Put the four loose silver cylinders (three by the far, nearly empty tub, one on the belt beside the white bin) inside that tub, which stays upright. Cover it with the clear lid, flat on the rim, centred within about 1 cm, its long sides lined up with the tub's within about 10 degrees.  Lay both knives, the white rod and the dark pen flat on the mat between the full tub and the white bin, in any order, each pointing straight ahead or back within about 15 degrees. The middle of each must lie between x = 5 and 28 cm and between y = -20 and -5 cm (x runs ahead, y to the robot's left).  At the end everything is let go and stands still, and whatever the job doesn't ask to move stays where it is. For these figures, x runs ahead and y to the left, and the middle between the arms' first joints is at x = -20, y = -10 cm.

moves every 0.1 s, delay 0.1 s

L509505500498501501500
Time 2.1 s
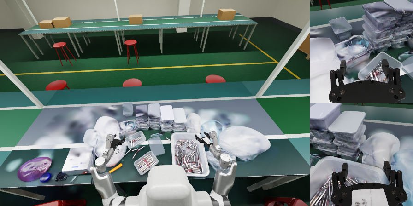C547 R585738383470527591595502531071e583764260 L425735381523528593597502476070e434762259

L518510500497503501500
L524513500492507503495
L522515499488510505495
L520512500487511507494
L520513501487511507500
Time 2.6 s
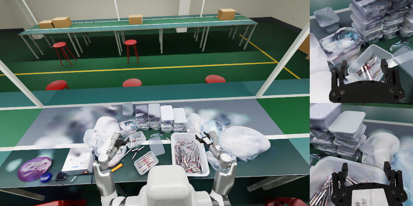C547 R585738383470527591595502531071e583764260 L434741380531541586594502465066e427760262

L521513501487512508495
L520514501487512509500
L519513501488511509500
L519513501488511509500
L519513500488511510500
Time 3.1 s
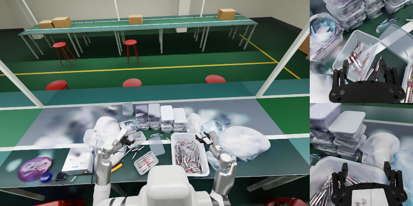C547 R585738383470527591595502531071e583764260 L445749381540563566584503446061e410748272

L518513500488511511500
L517514501488510512500e451423531
L513516501487509514500e464424537
L512517501488510516500e483434541
L512515502489511515500e497445543
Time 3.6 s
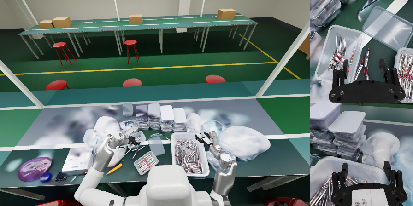C547 R585738383470527591595502531071e583764260 L456756380541581542571501430061e394724286

L515513502490511514500
L517511504492511513500
L519510503492512513500
L519511502492511514500
L519512502493511514500
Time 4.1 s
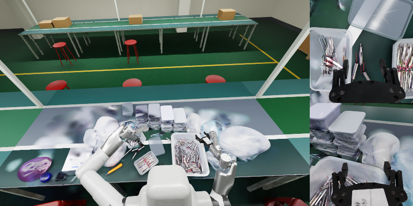C547 R585738383470527591595502531071e583764260 L465764380527594519555501417061e398703307

L518513502493511514500
L518515503494511514500
L519515502494511515500
L516515501495511514500
L512514502496509512500
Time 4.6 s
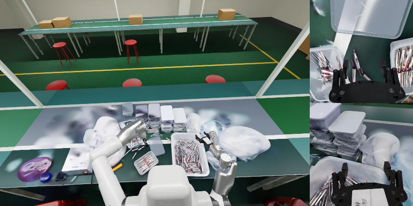C547 R585738383470527591595502531071e583764260 L474772380506600502538500408061e415692323

L508512502497507510500
L505506502499504505500e521486508
L502505502500502503500e514488504
L497506503500502504500
L501507501499502503500
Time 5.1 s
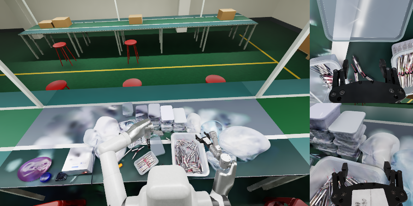C547 R585738383470527591595502531071e583764260 L477776380494600498530500405061e428686329

L502506501500502502500
L501507500500501502500
L501508499499501503500e512495503
L501507500499502503500e514493503
L500502503
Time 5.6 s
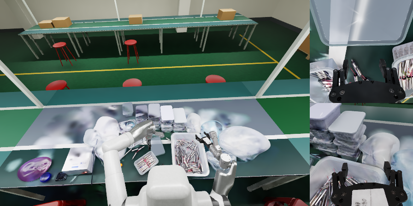C547 R585738383470527591595502531071e583764260 L478780380490599496527499404061e432686331

hold
hold
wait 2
L500510500
L499520500
L499525497
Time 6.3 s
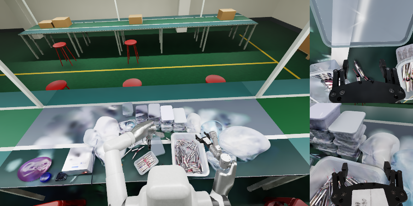C547 R585738383470527591595502531071e583764260 L478781381489599498526501403061e434686331

L499523497
L500518498
L500514499
L506507501e509499502
L511503502e514496503
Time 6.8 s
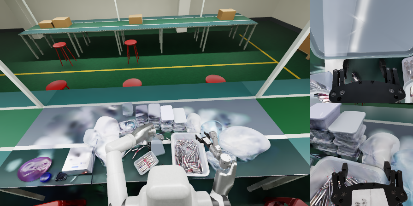C547 R585738383470527591595502531071e583764260 L478791380489599497526500404061e435692332

L513499505
L514499505
L513500503
L511501502
L504494500
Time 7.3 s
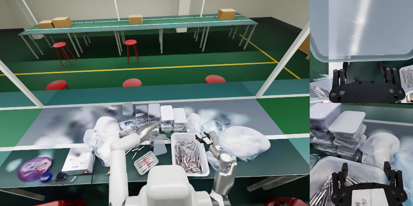C547 R585738383470527591595502531071e583764260 L483791383489599497526500403061e442691333

L497486498
L496473499500500500481
L497464500500500500481
L499461502501500500471
L498462502501500500481
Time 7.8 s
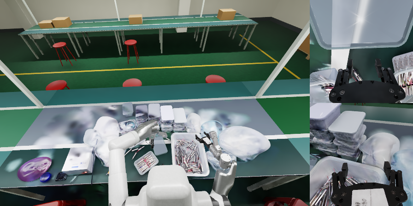C547 R585738383470527591595502531071e583764260 L484780382489599497526499403041e441684333

L498478501500500500488e501479496
L498492501e502489498
L498500501
hold
hold
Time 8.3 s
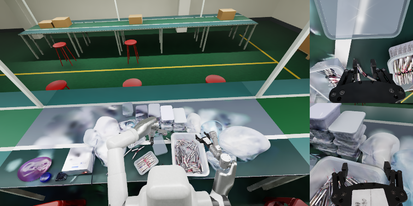C547 R585738383470527591595502531071e583764260 L484773382489599497526499403025e441678332

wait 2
L501501499500501499500e499500500
L505503497499504498500e499501500
L511506493498509496500e498502500
L517509489498514494500e497504500
L522512483496517492500e496505500
L525513479495520490500e496505500
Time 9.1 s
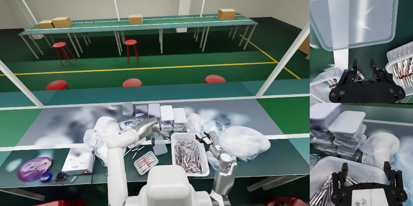C547 R585738383470527591595502531071e583764260 L489775380495600496510497401025e440678332

L527513474495522488500e495506500
L527512468494524488500e494506500
L527511463493526487500e495507500
L527509459492526486500e495507500
L524506456492526486500e495507500
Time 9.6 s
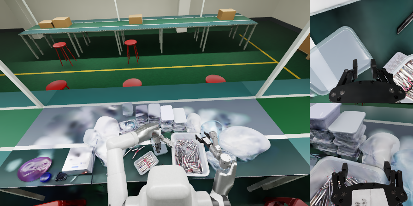C547 R585738383470527591595502531071e583764260 L504781366514598485466491407025e439681332

L521503454493526486500e495507500
L517501453493525487500e495507500
L513499454492523488500e495507500
L510497458493520488500e496506500
L507496463494517489500e496505500
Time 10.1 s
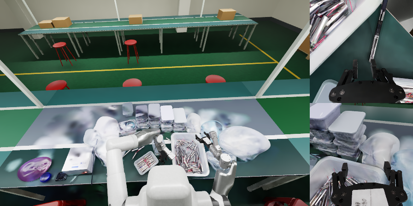C547 R585738383470527591595502531071e583764260 L514781344526590465427495432025e437684332

L504497469495514492500e497505500
L502498477496511494500e498504500
L501498486497507496500e499503500
L500499494e499501500
hold
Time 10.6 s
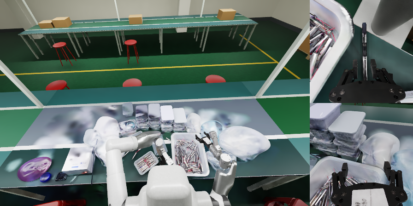C547 R585738383470527591595502531071e583764260 L516780333528584454414500448025e436686332

hold
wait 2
L500502498
L500505497
L500506497
L500506497
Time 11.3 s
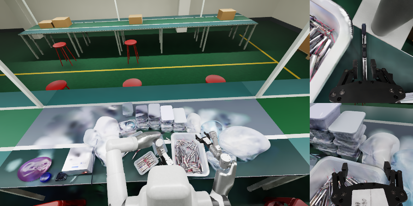C547 R585738383470527591595502531071e583764260 L516781332528584454414501449025e436686332

L500506497e505496501
L501506496e506496501
L500506497
L500506497
L500506497
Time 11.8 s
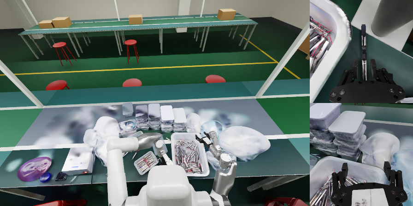C547 R585738383470527591595502531071e583764260 L516784331528584454414501448025e438686332

L500506497
L501507497
L501507497
L501507498
L500507498
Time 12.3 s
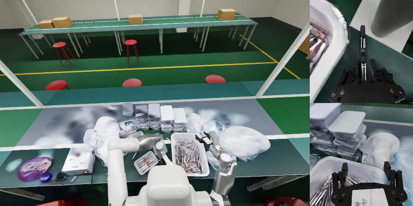C547 R585738383470527591595502531071e583764260 L517786330528584454414501449025e438687332

L500506498
L501506498
L501507498
L501507499
L500506500
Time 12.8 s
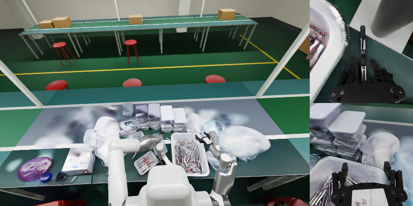C547 R585738383470527591595502531071e583764260 L517789329528584454414500449025e439689333

L500505500
L500504500
L500504500
L500504500
L500504500
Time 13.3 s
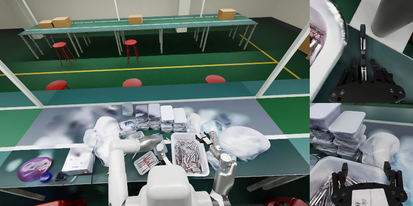C547 R585738383470527591595502531071e583764260 L517791329528584454414500449025e439690333

L500504501
L500504501
L500500500
hold
hold
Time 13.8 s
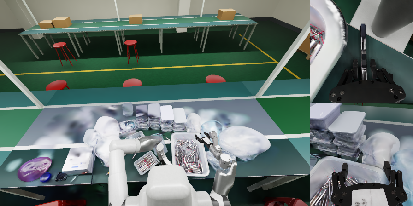C547 R585738383470527591595502531071e583764260 L517792329528584454414501449025e440691333

hold
L500501500500500500487
L500501500500500500487
L500501501500500500479
L500501500500500500486
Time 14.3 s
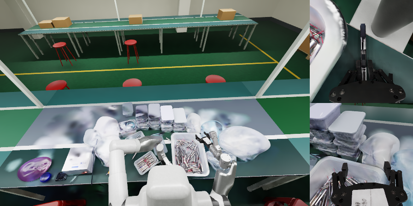C547 R585738383470527591595502531071e583764260 L517792329528584454414500449014e440691333

L500501500500500500491
L500501500500500500491
L500501500500500500491
L500489500
L500478500
L501463501
L501455502
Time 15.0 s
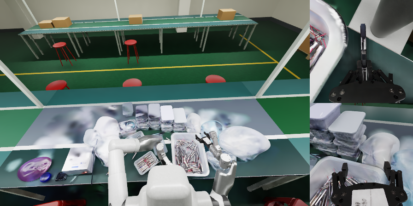C547 R585738383470527591595502531071e583764260 L517787328528584453414500449010e439688333

L501469503
L500488503
L499498500
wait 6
L488494502499497500491
L476489504499493501491
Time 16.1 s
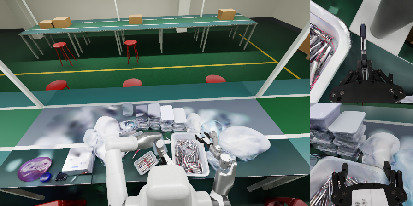C547 R585738383470527591595502531071e583764260 L517777328528584453414500448010e435682331

L469488507499486502491
L469489506498482502491
L469490505498481502491
L469490505498481502491
L469490505498481501491
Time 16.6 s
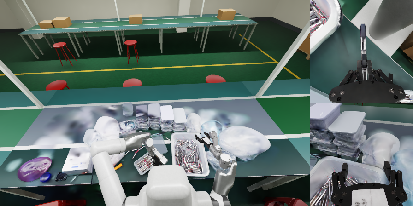C547 R585738383470527591595502531071e583764260 L504772330536583459429496430010e420677324

L470490505499480500491
L470490505499480500491
L470490504499480500491
L471490504499480500491e462509462
L472490504500481500491e463514459
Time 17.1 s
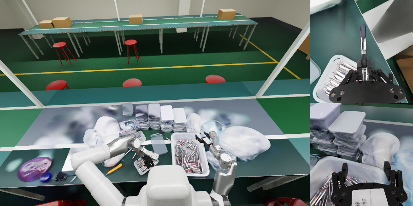C547 R585738383470527591595502531071e583764260 L487766332549583473461493408010e400675306

L473490504500480499491
L473490503501480499491
L473490503501480499491
L473490503501480500491
L473490503502480500491
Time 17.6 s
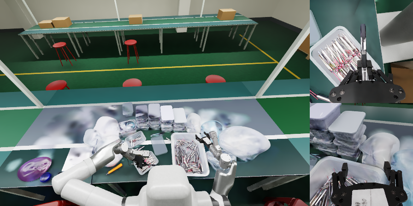C547 R585738383470527591595502531071e583764260 L473762333555583492495493400010e386682284

L474490503502481500491e486527450
L475491503502481500491
L475492503502480500491
L485495501502488499491
L487496502503490500491
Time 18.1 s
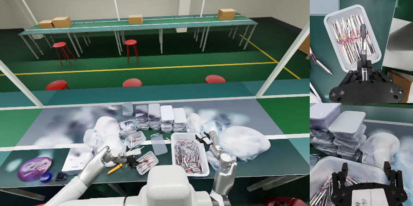C547 R585738383470527591595502531071e583764260 L461758334553584512528496404010e382693261

L485497502502489501491
L484497502502488500491
L490498502501493500491
L493501501501495500491
L494504502501496501491
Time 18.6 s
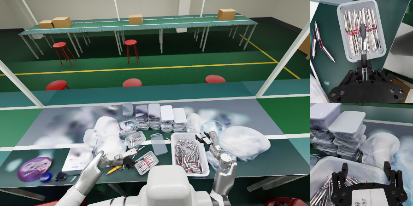C547 R585738383470527591595502531071e583764260 L454757335550584522543498410010e383699251

L494505501501496501491
L494505500500496500491
L494505499500496500491
L494506499500496500491
L495506499500497500491
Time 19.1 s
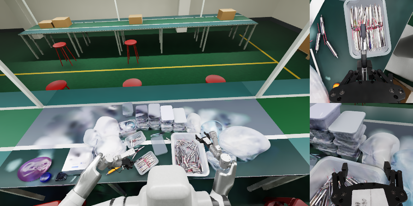C547 R585738383470527591595502531071e583764260 L451758335547584527550500413010e383701248

L496504500
L499502500
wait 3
R498501502e500500501
R491503508500500503500e498501505
R481507517499499505500e496501510
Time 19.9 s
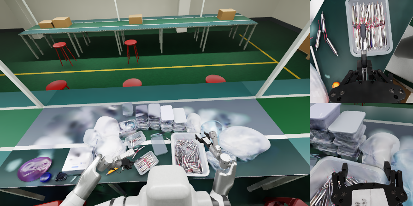C547 R585738383470527591595502531071e583764260 L450760335547584528551500414010e384701246

R469512525497498507500e494502516
R457515530496498509500e492502520
R445518532495497509500e490502523
R434522532493495508500e489501526
R425524530492494506500e489500529
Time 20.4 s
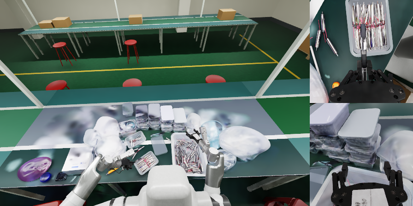C547 R565746396465530589593516532071e579764269 L450760335547584528551500414010e384701246

R418526525491494503500e488498530
R412528518489493500500e487497531
R411528510489492496500e487495532
R415527503490492493500e487494530
R422528496492492490500e488493528
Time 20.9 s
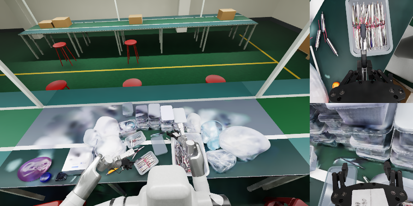C547 R529759404458543580591523536071e573763282 L450760335547584528551500414010e384701246

R431527491493492488500e489492526
R443525488494493487500e490492523
R455520489497494487500e491492520
R466516490498495488500e492493516
R476512491499496490500e494495512
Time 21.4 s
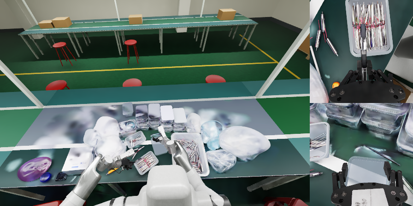C547 R497773398461561569589507544071e568760294 L450760335547584528551500414010e384701246

R485506495500498494500e496496508
R494503498e498498504
hold
hold
hold
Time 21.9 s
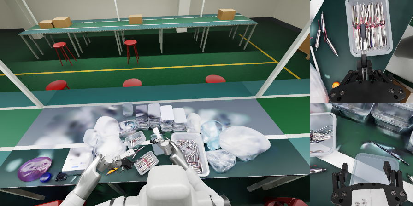C547 R493776396464564568589500546071e567758297 L450760335547584528551500414010e384701246

hold
Re511495509
Re523489517
R504500502e528485521
R503500501e528482522
R504501502e529479524
R507502503e530475525
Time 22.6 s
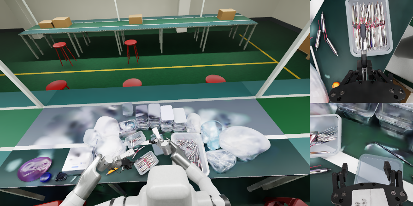C547 R490775396462564567588502548071e574754303 L450760335547584528551500414010e384701246

R507504501e530471526
R508504500e529468527
R508505500e527465526
R508505501e524463526
R508505501e521461526
